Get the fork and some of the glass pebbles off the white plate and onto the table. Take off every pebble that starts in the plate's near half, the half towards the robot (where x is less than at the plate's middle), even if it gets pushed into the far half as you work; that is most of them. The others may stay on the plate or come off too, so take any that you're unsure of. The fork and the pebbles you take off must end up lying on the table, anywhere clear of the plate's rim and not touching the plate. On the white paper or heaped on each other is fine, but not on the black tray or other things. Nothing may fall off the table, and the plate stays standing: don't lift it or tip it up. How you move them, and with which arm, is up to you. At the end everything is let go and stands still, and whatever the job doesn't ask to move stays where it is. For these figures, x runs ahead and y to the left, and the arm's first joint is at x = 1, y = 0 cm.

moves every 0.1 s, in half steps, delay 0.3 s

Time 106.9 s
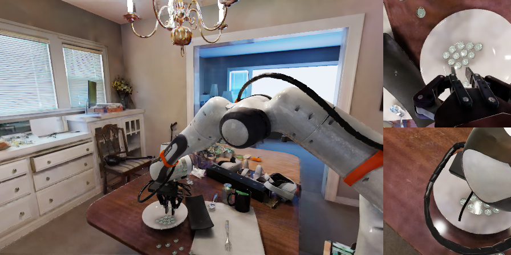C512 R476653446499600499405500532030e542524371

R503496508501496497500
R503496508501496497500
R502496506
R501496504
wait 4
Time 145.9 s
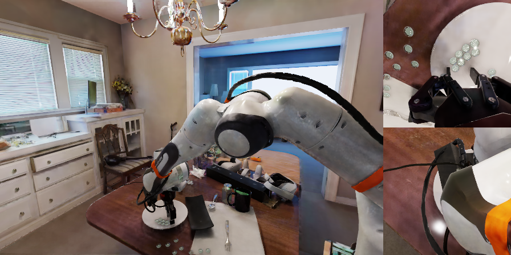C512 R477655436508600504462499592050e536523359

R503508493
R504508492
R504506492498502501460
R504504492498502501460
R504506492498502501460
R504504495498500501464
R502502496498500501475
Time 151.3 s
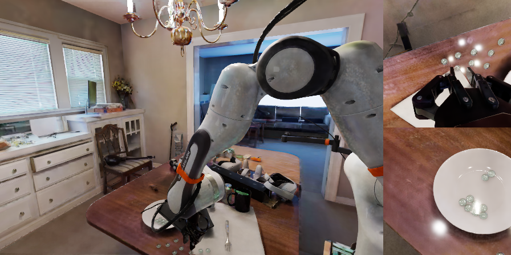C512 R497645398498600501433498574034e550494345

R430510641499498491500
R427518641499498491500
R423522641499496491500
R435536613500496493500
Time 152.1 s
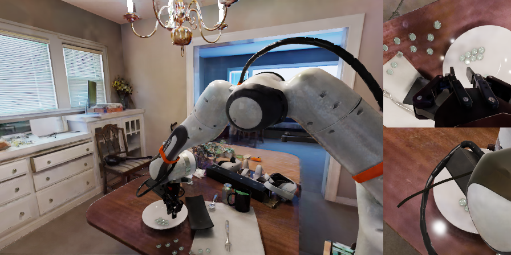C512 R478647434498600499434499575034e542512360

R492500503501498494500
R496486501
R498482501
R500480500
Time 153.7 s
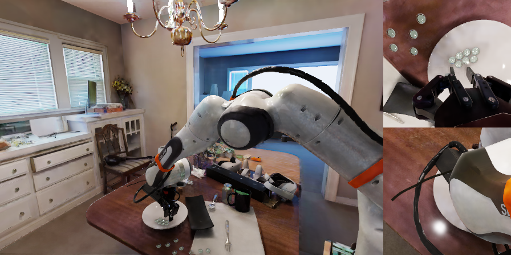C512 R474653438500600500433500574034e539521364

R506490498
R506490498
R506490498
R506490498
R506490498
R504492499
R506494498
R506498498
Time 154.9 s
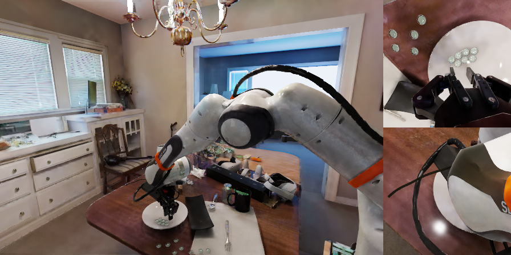C512 R474652438501600500433501574034e539520364

R507524500
R507530500
R506530501
R503528501
R494520495
R484516487
R484514487
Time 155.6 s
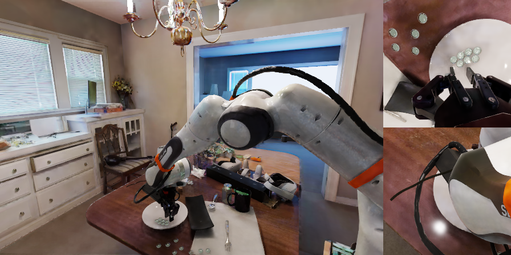C512 R476654437502600499433502574034e539521364

R486514490
R489512495
R492514498
R493516500
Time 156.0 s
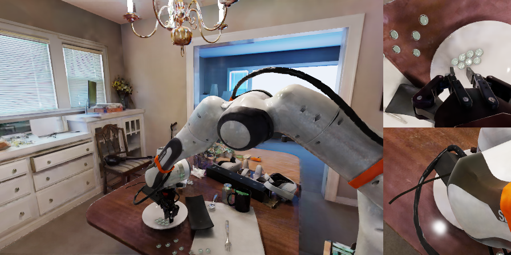C512 R475654436502600499433502574034e539521363

R493520500
R493520500
R493520500
R491518501
R491516501
R491514504
R491512504
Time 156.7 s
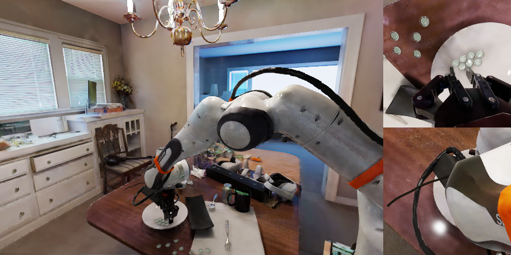C512 R475655435502600499433502574034e538522363

R491512504
R491512504
R491512504
R491512504
R492512503
R494512502
R497510499
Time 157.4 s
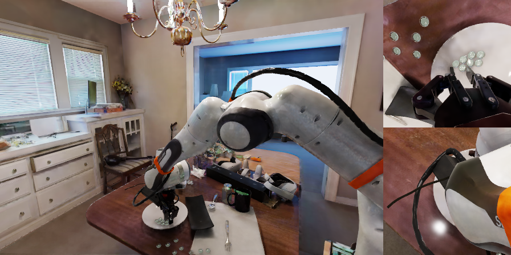C512 R475655435502600499433502574034e538522363

R497510499
R499510498
R499510498
R499510498
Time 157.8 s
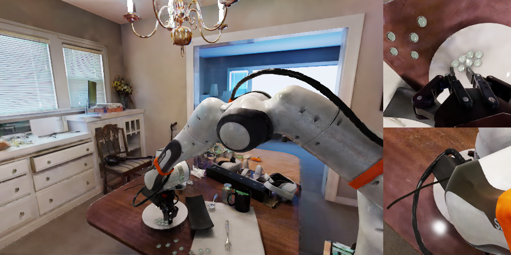C512 R474656436501600500433500574034e538522363

R499510498
R499510498
R499508498
R501508497
R501508497
R501508497
R501504497498500501466
R501500497498500501466
R501500497498500501469
R502500496498500501480
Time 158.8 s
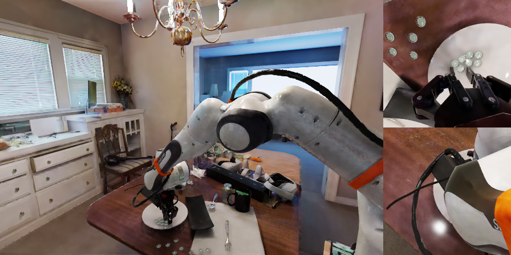C512 R474656436501600501433500574031e538522363

R502472496498496501482
R502446496498490501482
R535426463498476501482
R567406432498460501490
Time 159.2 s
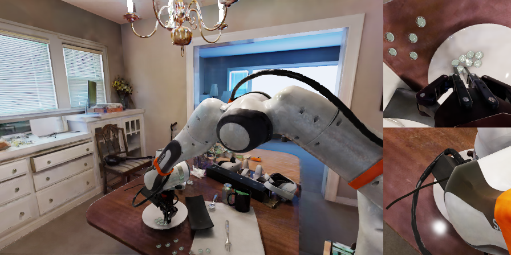C512 R474656436501600501433500574018e539521363

R606412393498450501490
R631424366497446499490
R648444349497444499490
R656456343497444499490
R645484358497442499490
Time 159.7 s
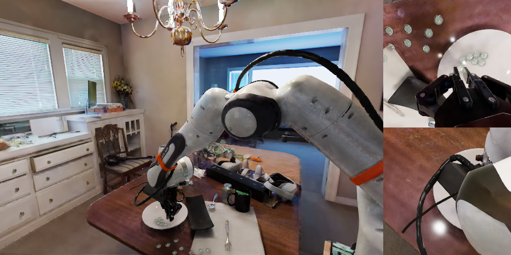C512 R481649428500600501420499560018e542511359

R632506374498442501490
R594524415498444501490
R562538452498444501490
R535528483499460503490
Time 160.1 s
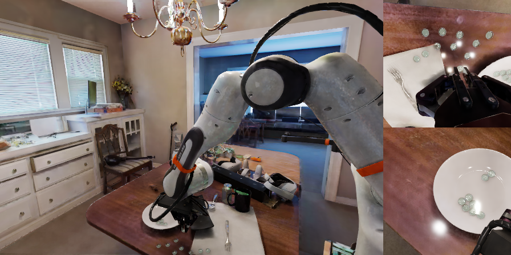C512 R498650409501600501407501537018e549499355

R518520502499474503490
R513510508501486502490
R507502507501490502490
R505498507501492502490
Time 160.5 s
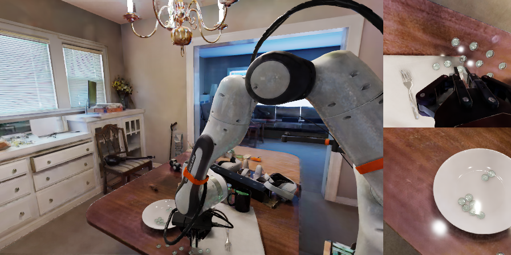C512 R505657402501600500402501518018e550498356

R503498505501494502490
R505498507
R506502508
R506504508
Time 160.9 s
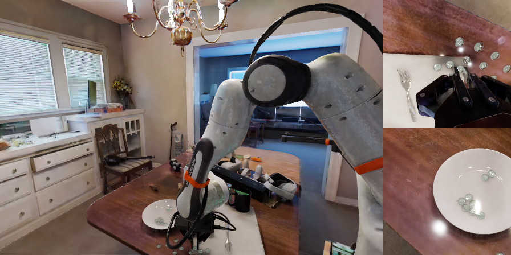C512 R506658402501600500401500516018e550499357

R506506508
R506506508
R506506508
R506504508
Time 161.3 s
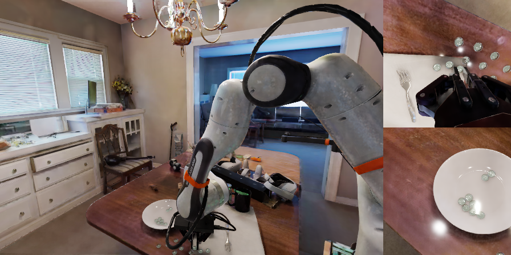C512 R505658402500600500401500516018e550499357

R506504508
R506504508
R506504508
R506504508
R506504508
R506498508500494500514
R506490508500494500506
R506460508500494500506
R506428508
R481406533500496500510
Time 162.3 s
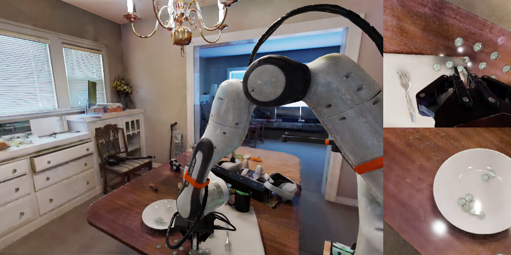C512 R505658402500600500401500516026e550499357

R460390552499496498510
R435404574496498498508
R416428590
R407456601
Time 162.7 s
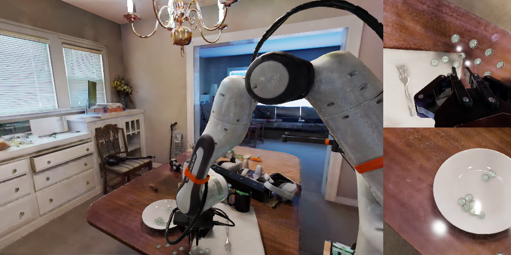C512 R502652406499600501401499514034e551497357

R404482611498500494500
R402502619500500493500
R399512624500498493500
R397520625500498493500
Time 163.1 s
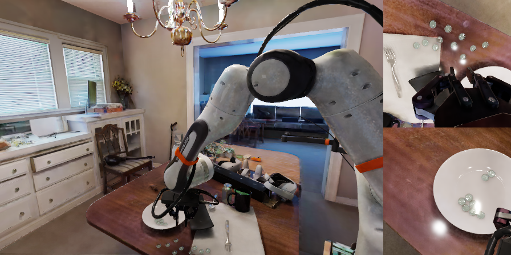C512 R488642417497600500401497514034e551499358

R394524625500498493500
R412536605500498493500
R432548584500498493500
R458546556
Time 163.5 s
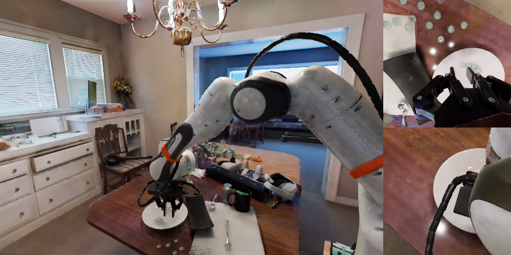C512 R473644433498600500401499514034e545512364

R477538533
R488516521
R495496513
R498484511
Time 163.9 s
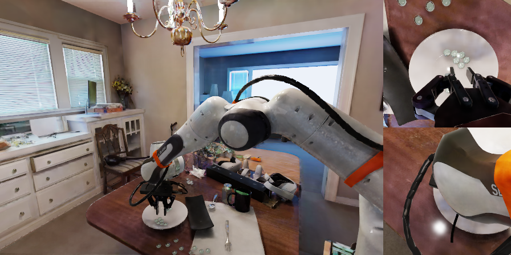C512 R465652442500600500401500514034e540526370

R501478509
R505478507
R506482505
R508484504
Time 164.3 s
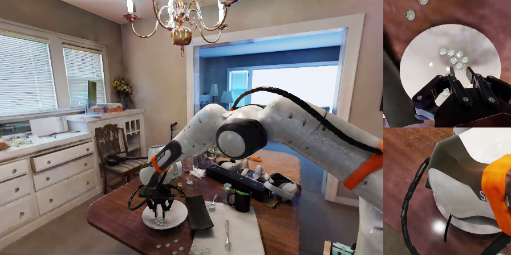C512 R464654443500600500401500514034e539531371

R508484504
R508484504
R508482504
R508482504
R506484505
R505486504
R504486502
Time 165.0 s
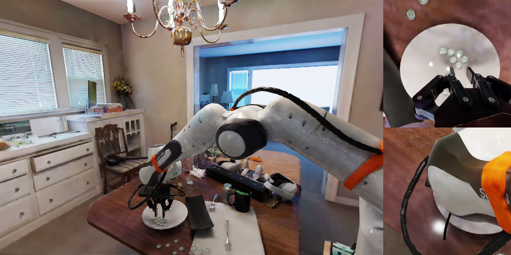C512 R464654443500600500401500514034e539531371

R504488502
R504488502
R506488501
R506488501
R506488501
R506488501
R506488501
R504488502
R503490501
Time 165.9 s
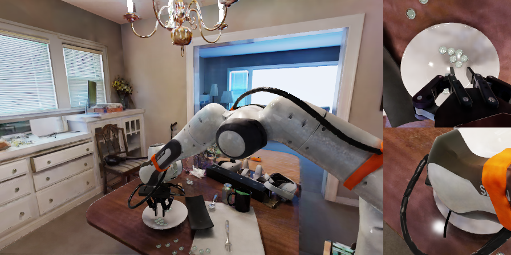C512 R464653443501600500401501514034e540531371

R502492499
R501494497
R501494497
R501494497
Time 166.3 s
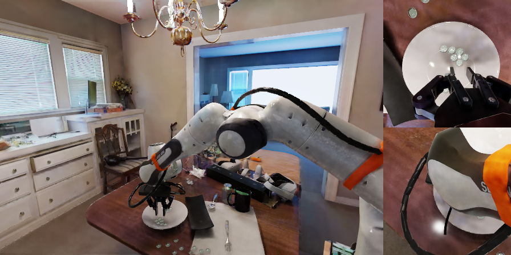C512 R464653444502600500401502513034e540531371

R502494499
R502494499
R502502499499500503500
R501512497
R501514497
R501516497
R502518499
R500520500
R504518485
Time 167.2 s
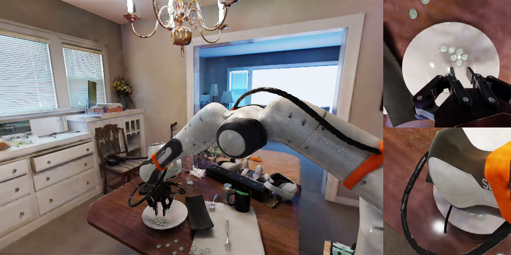C512 R464653443501600499401501514034e540531372

R505516472
R505512475
R506508481
R506504488
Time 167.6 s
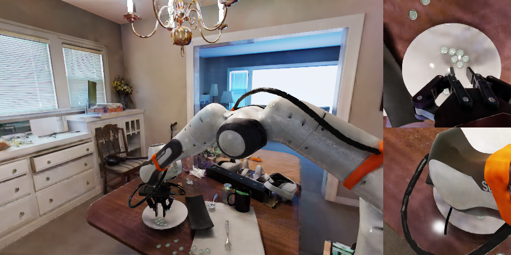C512 R465654442501600498401502514034e540531372

R504502492
R505506494
R504510495
R504510495
